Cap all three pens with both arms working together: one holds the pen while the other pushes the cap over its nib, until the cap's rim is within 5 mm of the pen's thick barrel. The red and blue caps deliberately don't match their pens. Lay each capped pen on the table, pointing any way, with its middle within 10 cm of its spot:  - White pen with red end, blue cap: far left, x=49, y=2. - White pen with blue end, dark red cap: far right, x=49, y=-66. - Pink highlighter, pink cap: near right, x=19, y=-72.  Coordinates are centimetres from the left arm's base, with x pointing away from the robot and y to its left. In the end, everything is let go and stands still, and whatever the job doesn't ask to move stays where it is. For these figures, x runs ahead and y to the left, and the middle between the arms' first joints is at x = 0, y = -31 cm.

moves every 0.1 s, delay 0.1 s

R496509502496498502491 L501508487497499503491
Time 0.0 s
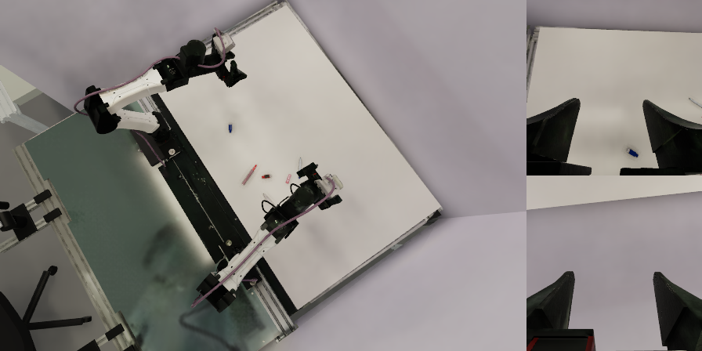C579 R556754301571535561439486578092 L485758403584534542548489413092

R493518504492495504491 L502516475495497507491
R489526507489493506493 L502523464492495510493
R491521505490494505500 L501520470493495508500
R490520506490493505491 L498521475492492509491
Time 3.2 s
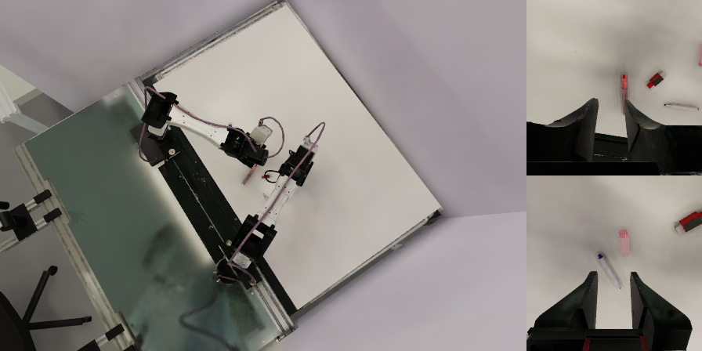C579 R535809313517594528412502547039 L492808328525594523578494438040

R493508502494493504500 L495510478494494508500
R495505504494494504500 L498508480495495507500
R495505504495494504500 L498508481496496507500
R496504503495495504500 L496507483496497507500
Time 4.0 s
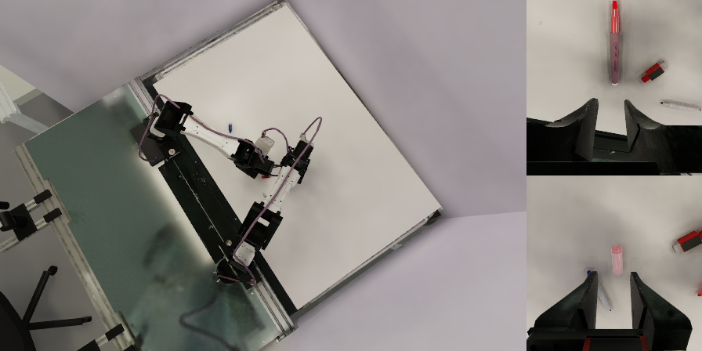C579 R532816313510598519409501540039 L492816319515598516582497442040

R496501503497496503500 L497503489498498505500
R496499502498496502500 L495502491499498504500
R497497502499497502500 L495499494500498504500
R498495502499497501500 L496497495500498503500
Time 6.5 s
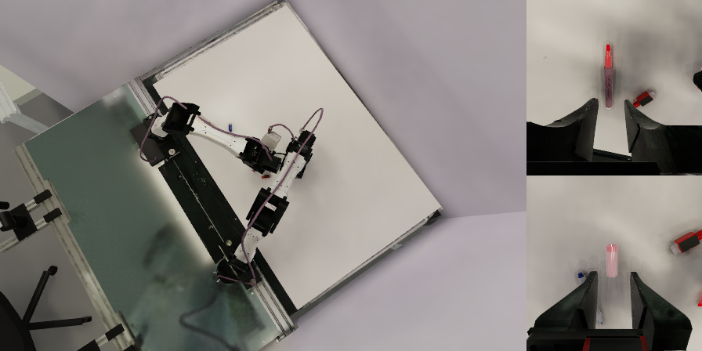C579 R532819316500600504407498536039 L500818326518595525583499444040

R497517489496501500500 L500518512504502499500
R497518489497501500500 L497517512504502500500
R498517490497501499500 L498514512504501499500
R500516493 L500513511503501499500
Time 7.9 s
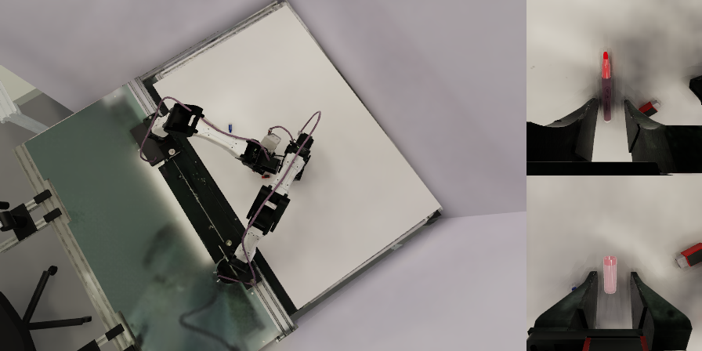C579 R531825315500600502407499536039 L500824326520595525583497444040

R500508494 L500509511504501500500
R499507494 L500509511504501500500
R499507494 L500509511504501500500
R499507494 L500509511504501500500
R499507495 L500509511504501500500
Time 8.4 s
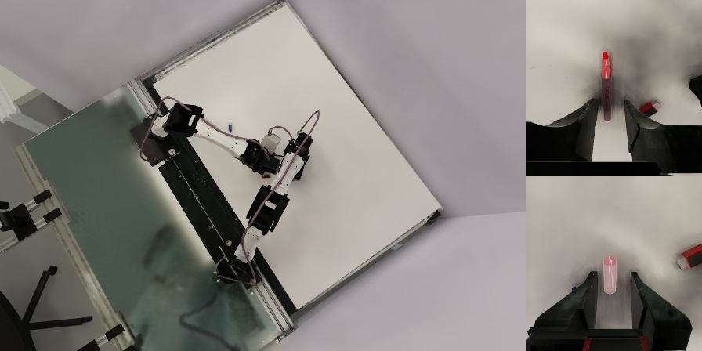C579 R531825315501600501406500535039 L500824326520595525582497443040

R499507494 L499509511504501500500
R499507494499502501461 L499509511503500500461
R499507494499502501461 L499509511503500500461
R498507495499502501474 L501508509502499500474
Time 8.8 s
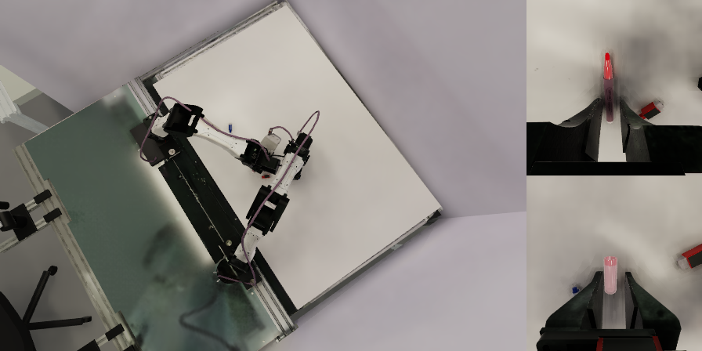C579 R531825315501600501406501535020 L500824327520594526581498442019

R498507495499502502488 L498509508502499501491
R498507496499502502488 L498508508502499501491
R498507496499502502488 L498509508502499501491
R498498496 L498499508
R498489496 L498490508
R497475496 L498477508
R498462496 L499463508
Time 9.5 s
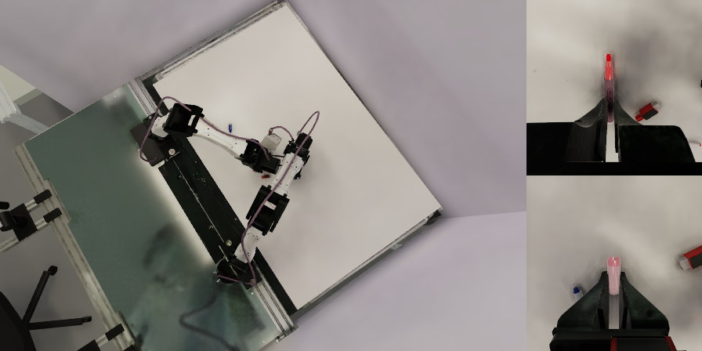C579 R531825314502600501406501535013 L500824327521594526581498442010

R496458501504508504490 L498459509496505498491
R495457508511514505490 L499456506490511494491
R492462511515519507490 L494460507484517491491
R491463514517523508490 L491463505480520490491
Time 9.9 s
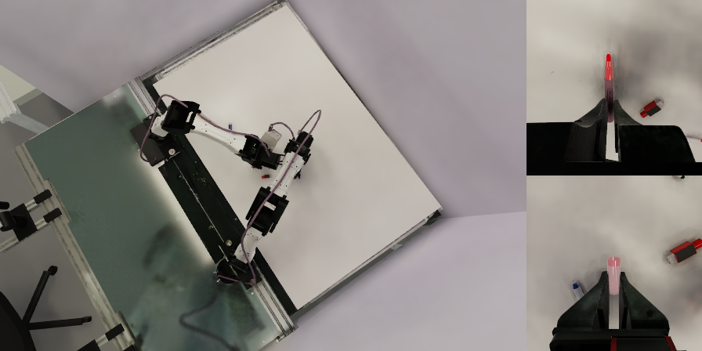C579 R529820315498600502408497539013 L499820331520595525580499439010

R490467514518524509490 L494468501478523488491
R489473518519525509490 L496471497477524487491
R488475521520525509490 L497473495477525486491
R490474524521525509490 L497473494476526486491
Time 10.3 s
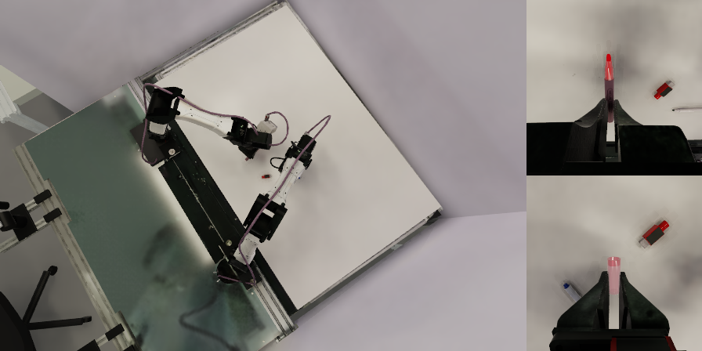C579 R525816317491599515418485555013 L493815336527596505569485430010

R492473527522525508490 L497471494476527485491
R493472528523525508490 L497471494476527484491
R494472529523525508490 L494471494476527484491
R495471530523525508490 L493470494475527483491
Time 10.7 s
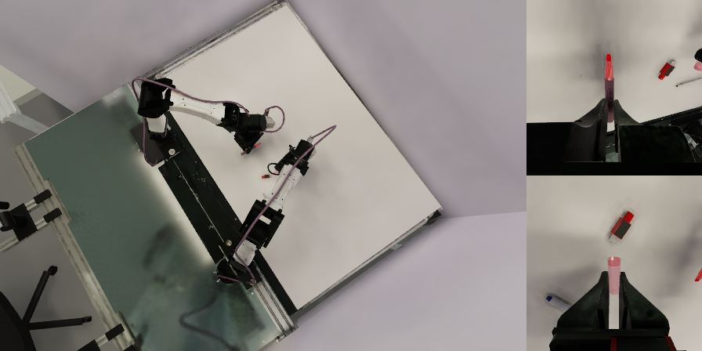C579 R521814320488595530433470568013 L490814339532593482555467423010

R496470531523525508490 L493470494475528483491
R496470532524525508490 L492469494475528483491
R495469532524525508490 L491469494475528482491
R494468533525525508490 L488471494475528483491
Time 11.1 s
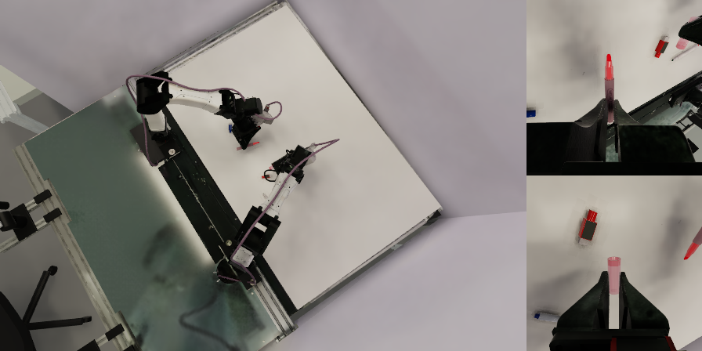C579 R517813325490589545452456576013 L487811343534585459537448423010

R494467535525524507490 L484474494475528485491
R494466536525523507490 L481477494474528487491
R494465537526523507490 L481476495474528487491
R495465536526524507490 L485471496473527485491
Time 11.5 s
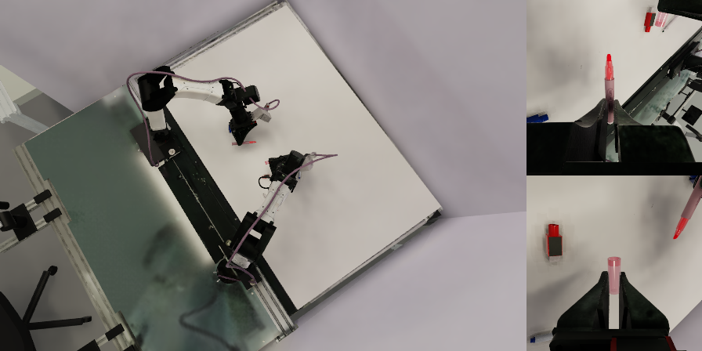C579 R514812329495581559474442577013 L482810345529573438516433428010

R497465534525523506490 L492469494478520485491
R501464532523522504490 L497470491483514487491
R505463530521519502490 L499472488487508490491
R508465525518515500490 L503473489489505492491
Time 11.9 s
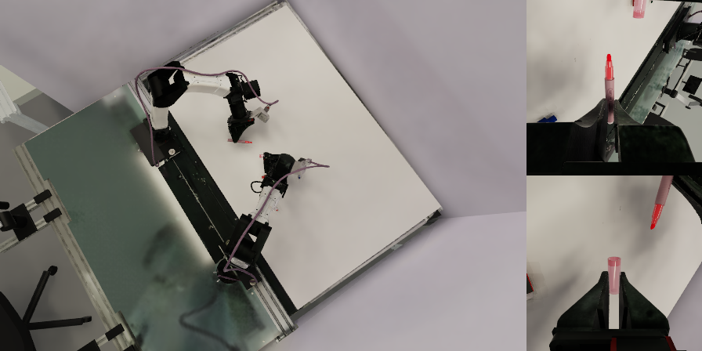C579 R509811334500572569493431572013 L479809347522562425500423436010

R509466522517514500490 L506475491491503493491
R507468520516513500490 L507476492491502494491
R505470519516513500490 L506479493492501495491
R503469519516513500490 L503484493493500497491
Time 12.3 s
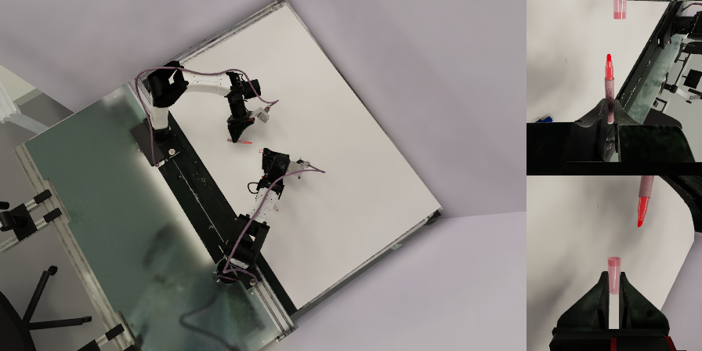C579 R508810338506566575503425566013 L479806346521559422495421439010

R505469517515511499490 L501490494495499498491
R508469515513509499490 L501493496497499499491
R510469513511507498490 L501496498
R510470511510505497490 L501497499
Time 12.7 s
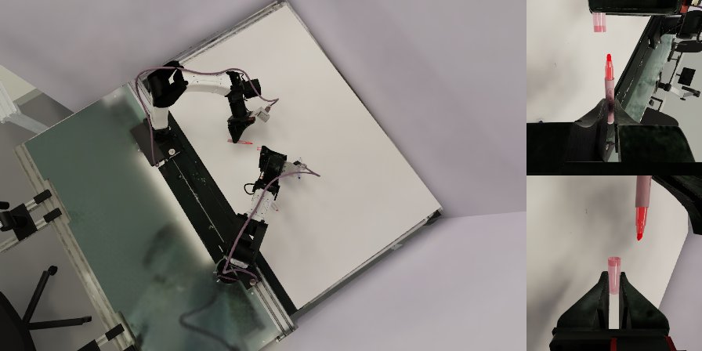C579 R507809340509563577509422562013 L480803344522554419493418443010

R509472510509504497490
R508472510509503497490
R507475509508503497490
R505482507506502497490
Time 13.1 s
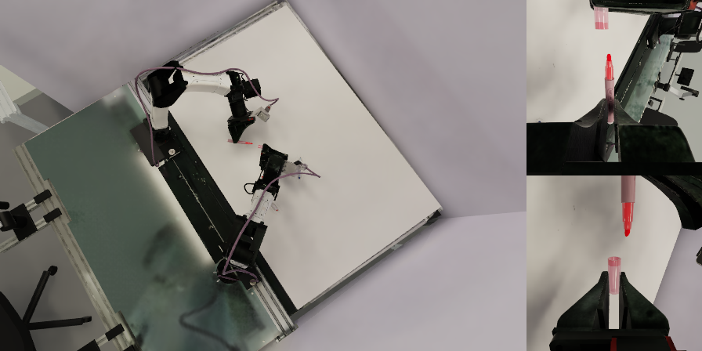C579 R508805341512559580510419558013 L480802344523554419493418444010

R503491504503501498490
R502498503 L499502501
R500500501 L499503501
L499503501
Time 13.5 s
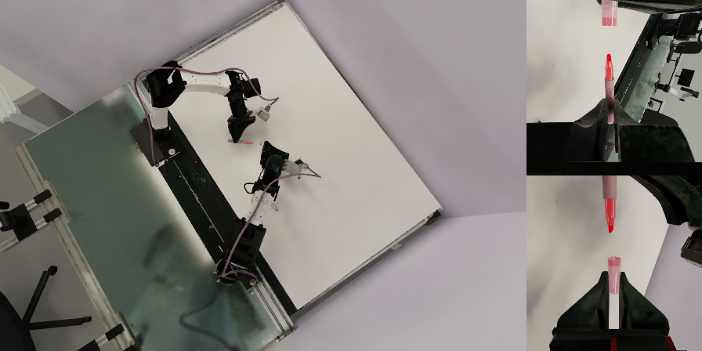C579 R510802342515556582509417555013 L480802344524554419493418443010

L498503500
L498502500
R495500502500498500490 L498502500
R491500503 L498502500
R486500504500496500490 L498502500
R484500504500496500490 L498502500
R484500504500496500490
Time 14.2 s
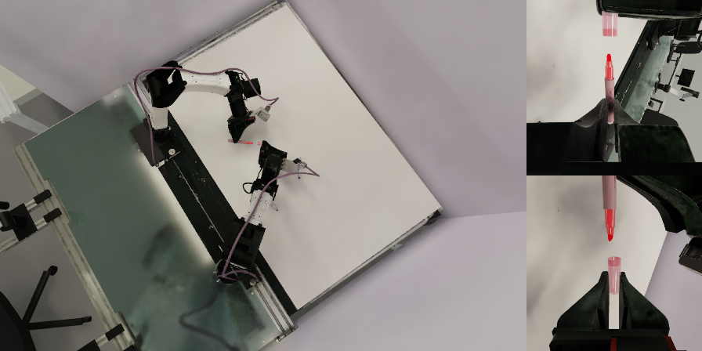C579 R507802343513556582508417555013 L480802344523554419493418443010

R484500504500496500490
R483500504500495500490
R480500504500494501490
R476500504500493501490
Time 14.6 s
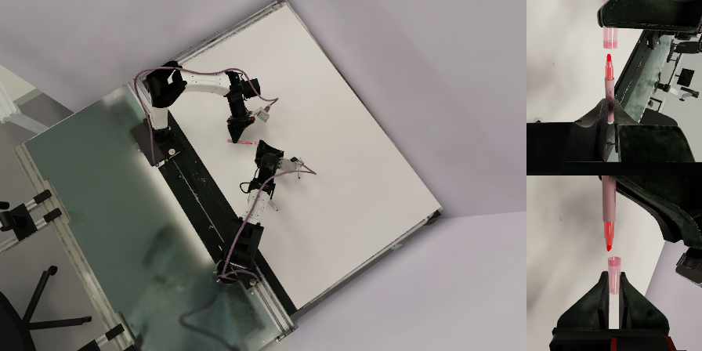C579 R504802343513556582506417555013 L479802344523554419494418443010

R474499504500492502490 L503499501
R474499504500492502490 L504499501
R475499503500491503490 L506499501500500496491
R473500502500491503490 L507498501500500496491
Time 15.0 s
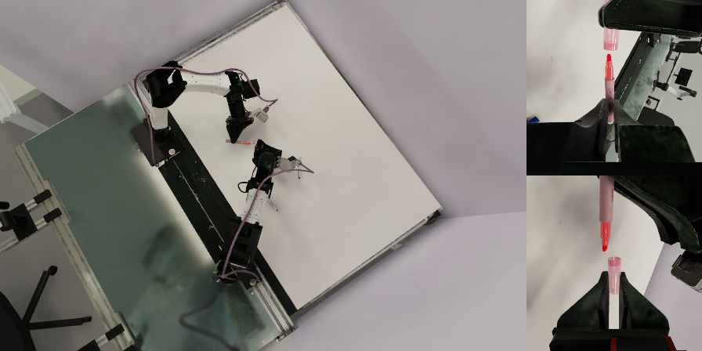C579 R503802344514556582505417556013 L478803344521555419497418443010

R470500502500489504490 L507499501500500496491
R467501502500489504490 L506499501500500496491
R465501502500488504490 L506499501500500496491
R465501502500488505490 L506499501500500496491
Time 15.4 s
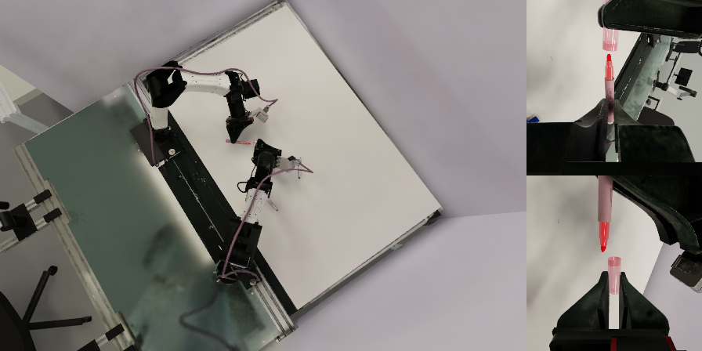C579 R503802344516555582504417555013 L478803344521555419497418443010

R465501501500487505490 L506499501500500496491
R465501501500487506490 L506499501500500496491
R464502500499486506490 L505498500500500497491
R463502500499486507490 L504498500
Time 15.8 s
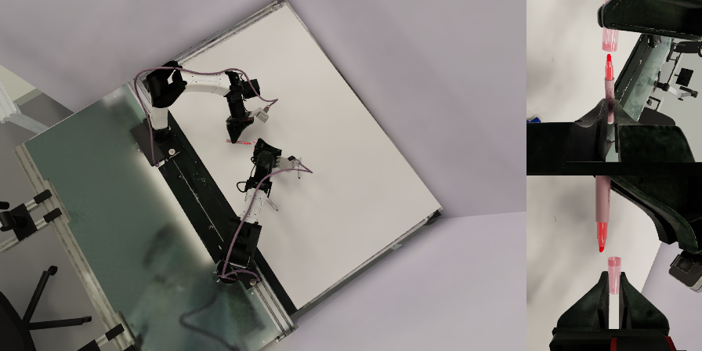C579 R504801345518555582504417555013 L478803344522555419496418443010

R462502500499486507490 L504498500
R463503499499486507490 L504498500
R463503499499486507490 L504498500
R463503499499486507490 L504498500
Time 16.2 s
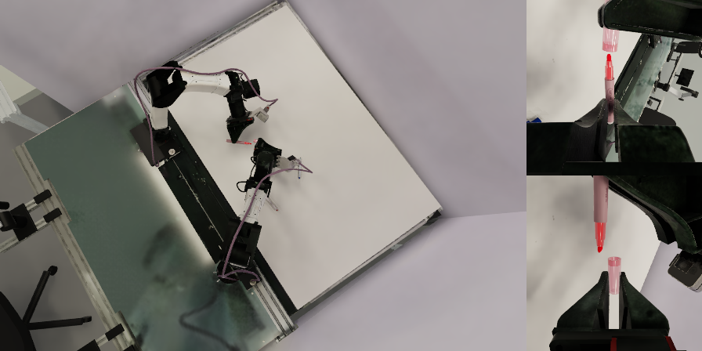C579 R504801345518554582504416555013 L479803344522555419496418443010

R463503499499486507490 L504498501
R463503499499486507490 L504498501
R463503499499485507490 L504498501
R463503499499485507490 L503498500
R463503499499485507490 L504498500
R500500500500500500490 L504498500
L504498500
L503498501
R494500500500497502490 L500497499
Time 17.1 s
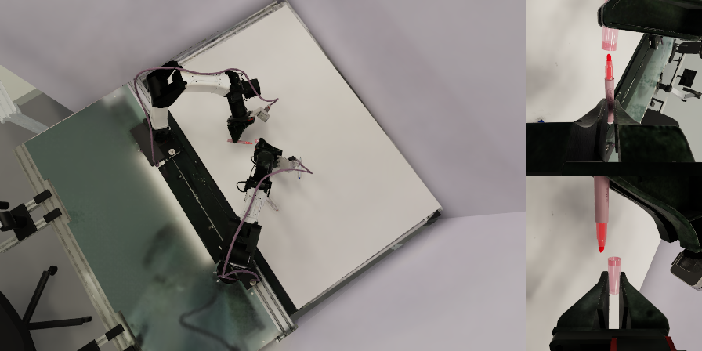C579 R505801345521554581504417555013 L480803345523555420493419442010

R492500501500496502490 L498497499
R491500501500496502490 L497497498498500502491
R492500501500496502490 L497497498
R492500500500496502490 L497497498
R492500500500496502490 L497497498
R493500500500497502490 L498498499
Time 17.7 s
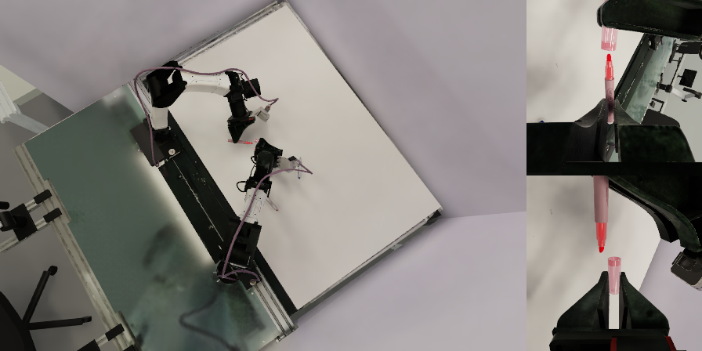C579 R505801345521554581504416555013 L480803344523555420493419442010

R494500500 L500498499
R496501500
R497501500 L502499500
R497501500 L502499501
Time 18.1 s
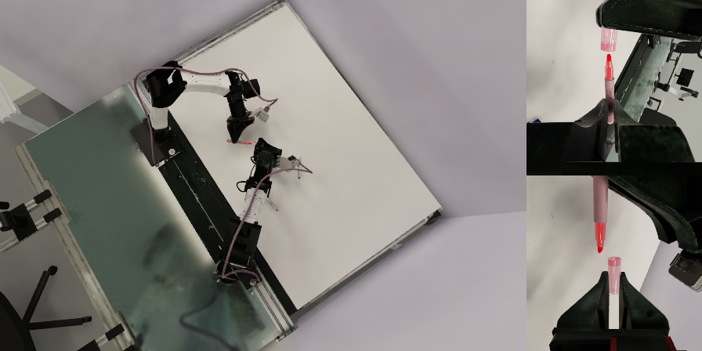C579 R504801345519554582504416555013 L479803344522555419495418443010

R497501500 L502499501
R501502498500499503490 L502499501
R504503496501498505490 L502499500
R506505495501498506490 L502499500
R508507493501498507490 L503499501
R508509493500500506490 L502500501
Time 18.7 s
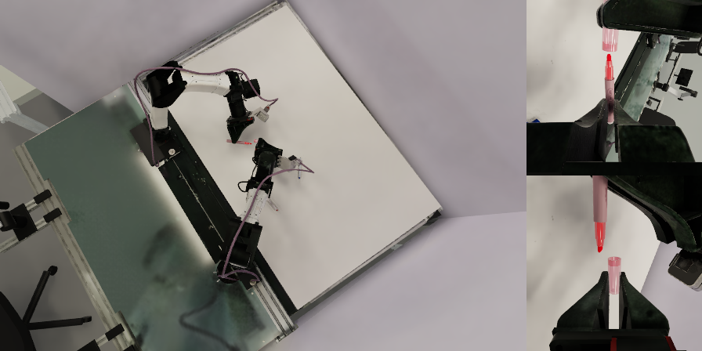C579 R504801345515554583505416554013 L479802344522554419495418444010

R508511491500500506490 L501501501
R509515490499501506490 L500503501
R509517489499501506490 L499503501
R508518489498502505490 L499502501
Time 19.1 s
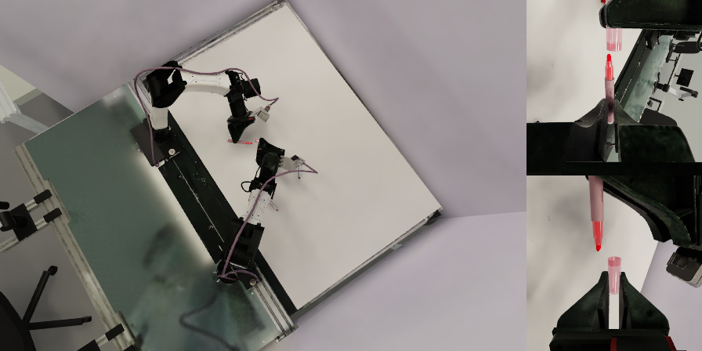C579 R505799345511552585507415552013 L480802344523554419493418444010

R507519489497503504490 L498502500
R507519490497503503490 L497502500
R507518491497503503490 L497502500
R507519491497503502490 L497502500
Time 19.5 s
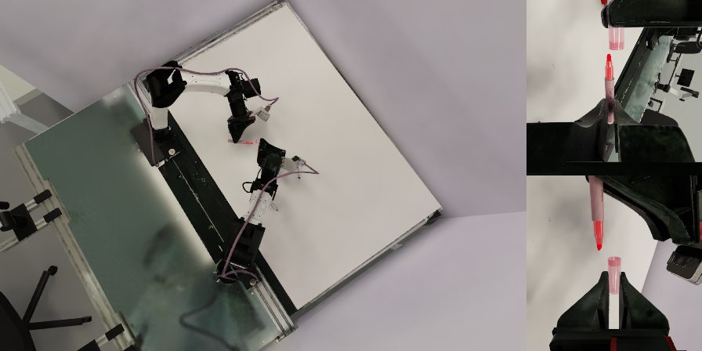C579 R505799344509552585508414551013 L480802344524554419493418444010

R507519491496504502490 L497502500
R507517492496504502490 L497502500
R507510495498504501490 L497502500
R509504497499503498490 L496502500
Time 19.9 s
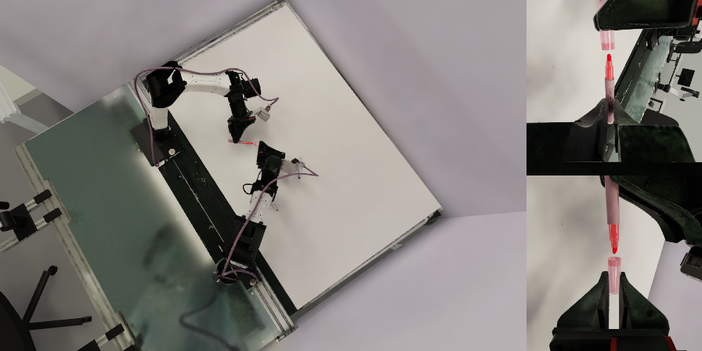C579 R504803343506553584511416552013 L481802344524553419492418444011

R511505497498504497490 L495503501501500503490
R510505497497504497490 L495503501501500504490
R509505497497504497490 L495503501501500504490
R509505497497504497490 L495503501501500503490
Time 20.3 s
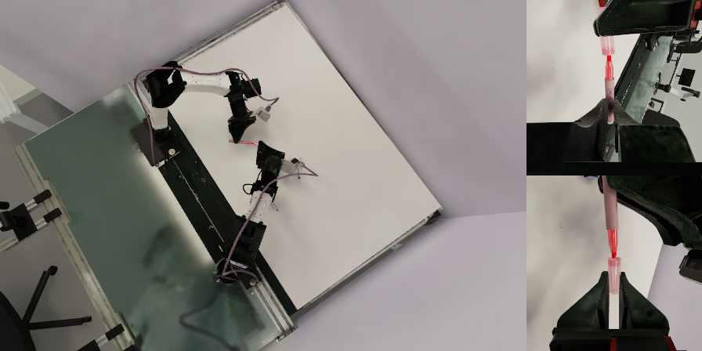C579 R504803343506553585511415552013 L481802344524553419491418444011

R508505497498503498490 L495503501501500503490
R506504497498502498490 L496502501
R505504498498502498490 L496502501
R504503498 L497501500
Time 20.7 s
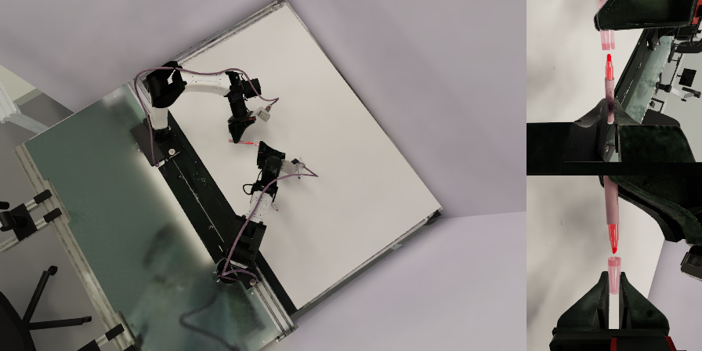C579 R505803342508554584512416553013 L481802344524554419492418443011

R503499501 L498501500
R502496503 L498500500
R502495503 L498500500
R502495503
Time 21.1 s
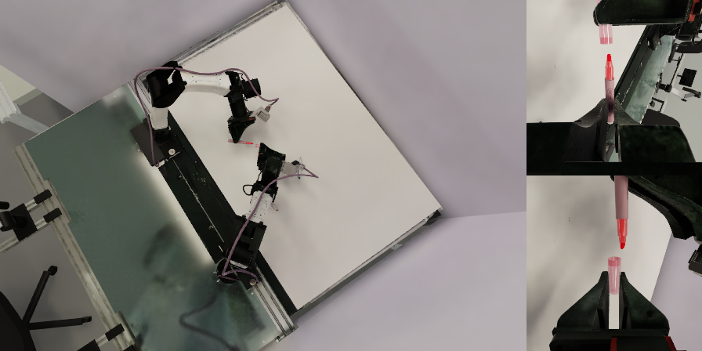C579 R505805341509556583511417555013 L480802344523554419493418443011

R501495503
R501495503
R501495503
R501495503
R501495503
R503494503502501499490
R505493503501502498490
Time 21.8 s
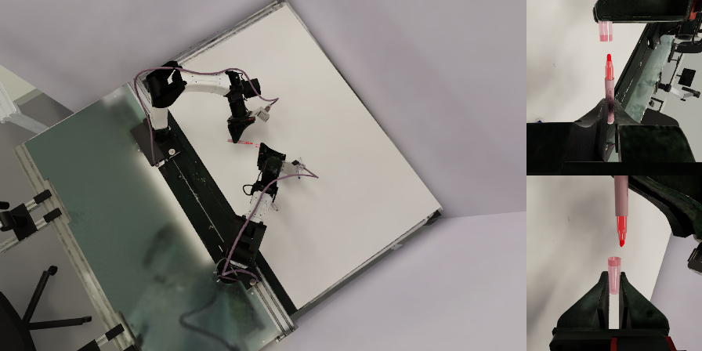C579 R506805341509555583511417555013 L480802344523554419493418443011

R507492503501503497490
R508491503501504497490
R509489503501504496490
R509488503501504496490
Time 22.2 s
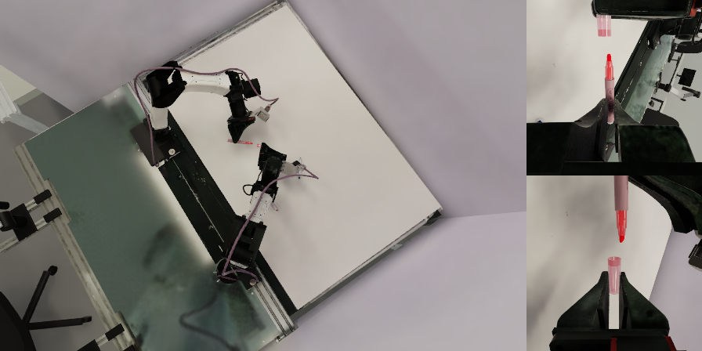C579 R507805341512556582511417555013 L480802344523554419493418443011

R507487504501503497490
R505487504501502498490
R503486504
R502487504
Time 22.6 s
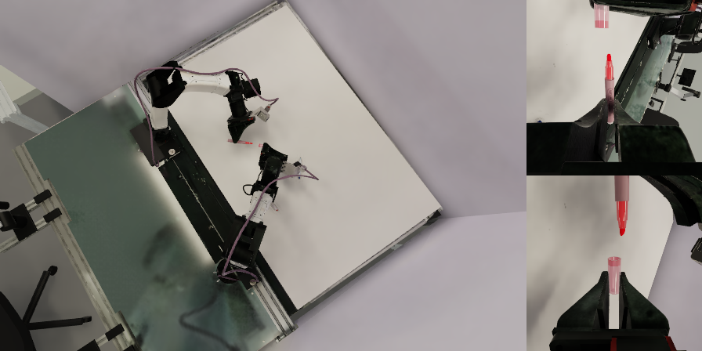C579 R509805341516556581511417555013 L480802344523554419493418443011

R501487503
R501487503
R500488503
R500490502
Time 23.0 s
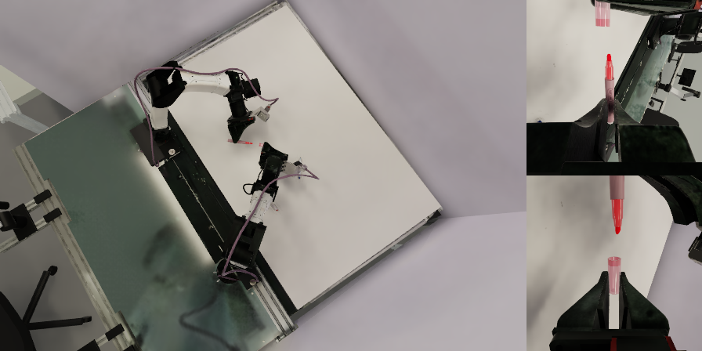C579 R509804342516556582511417555013 L480802344523554419493418443011

R499495501
R499501499
R499503499
R499502500
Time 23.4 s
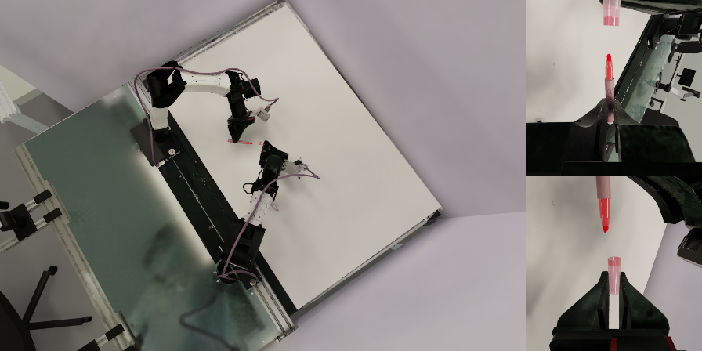C579 R509801342517555582511416554013 L480802344523554419493418443011

R499502500
R499502500
R499502500
R499502500
R499502500
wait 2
R499502500
R499502499
R499503499
R499503499
R498504498
R498504498
R499504498
R499504498
R500504498
R500504498
R500504498
R499504498
R499503499
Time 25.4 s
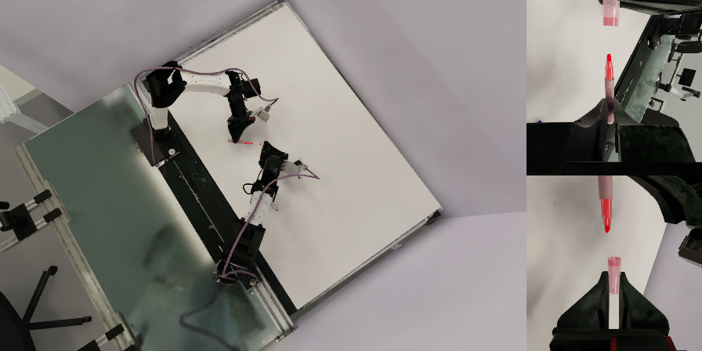C579 R509802342517554582511416553013 L480802344523554419493418443011

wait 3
R499502500
R498502499
R498503499
R497503499
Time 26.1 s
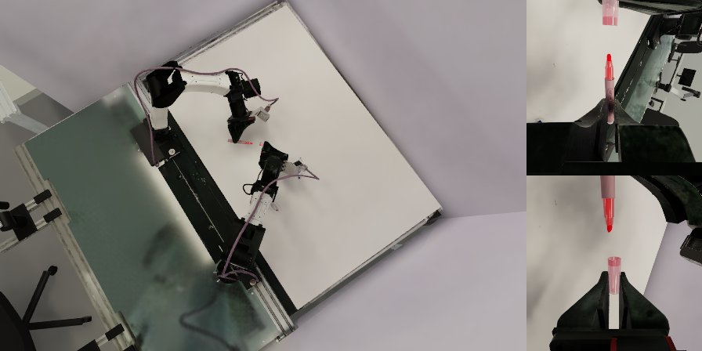C579 R509802342517554582511416553013 L480802344523554419493418443011

R496502500
R495502500
R496502500
R498501500
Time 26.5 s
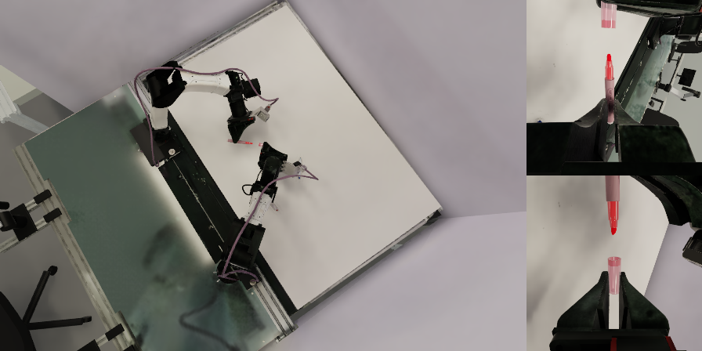C579 R509803341517555582510416554013 L480802344523554419493418443011

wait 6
R495500502501499500490
R492500502501498500490
R488500503500497500490
R487501502500497500490
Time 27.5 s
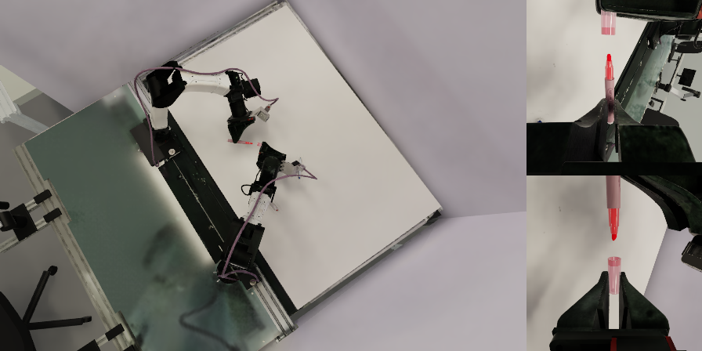C579 R507803342516554583509416553013 L480802344523554419493418443011

R488501502500497501490
R489501502500497501490
R492501501
R492501501499498501490
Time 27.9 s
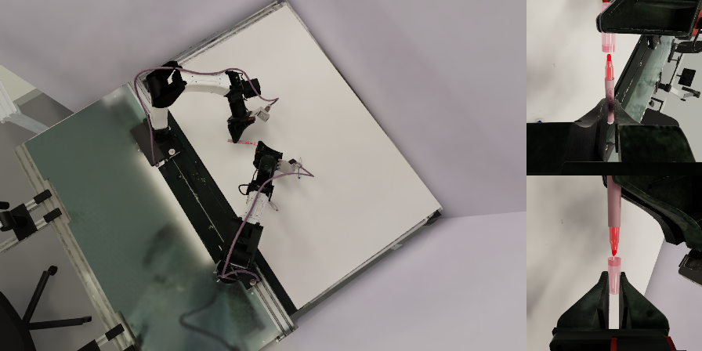C579 R503803343514554583508416553013 L480802344523554419493418443011

R490501501499497500490
R490501501499497500490
R491502500
R495502500
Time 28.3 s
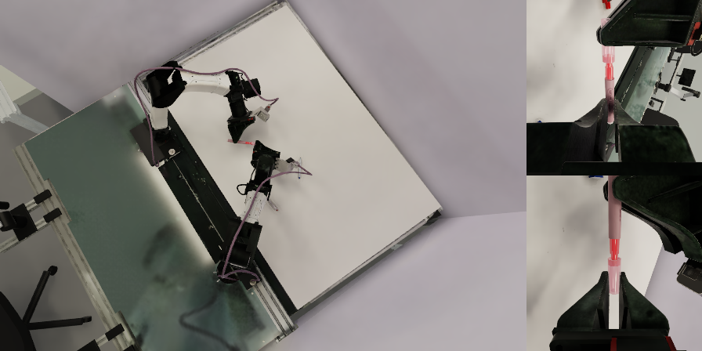C579 R501803343512554584506416553013 L480802344523554419493418443011

R498501500
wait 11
R495501500500498500490
R490501500500497500490
R490501500
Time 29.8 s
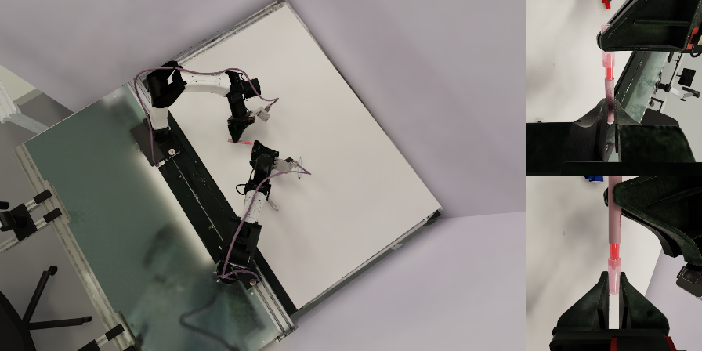C579 R500803343511554584506416553013 L480802344523554419493418443011

R489501500500497500490
R488501500500496500490
R486501501500496500490
R484501501500495501490
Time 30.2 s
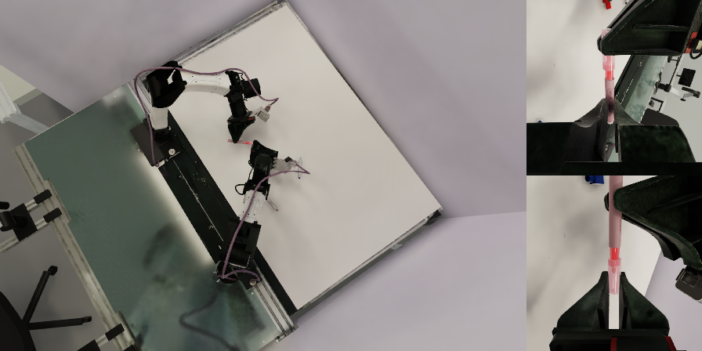C579 R499803344511554583506416554013 L480802344523554419493418443011

R481501501500494501490
R482501501500494500490
R486501500500495500490
R488501499500495500490
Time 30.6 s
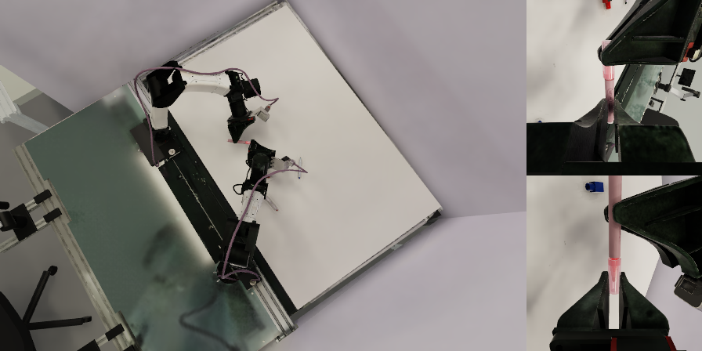C579 R496803344510554584505416554013 L480802344523554419493418443011

R488501499500495500490
R488501499500495500490
R488501499500495500490
R488501499500495500490
R489501499500495500490
R489501499500495500490
R490501499500495500490
R492501499500496500490
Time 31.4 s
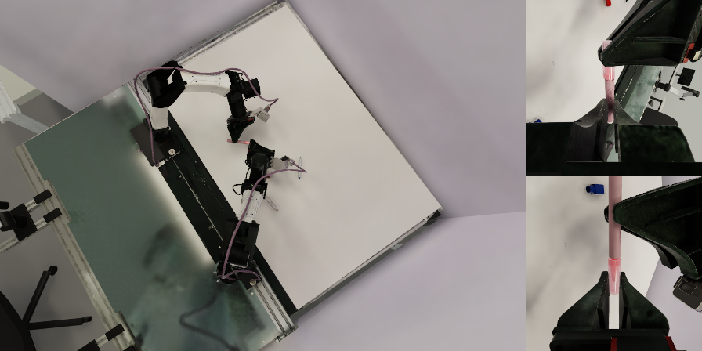C579 R496803344510554584505416554013 L479802344522555419494418443010

R492501499500496500490 L502500500
R493501499500496500490 L502500500
R494501499500496500490 L503500500
R494501499500497501490 L503500500
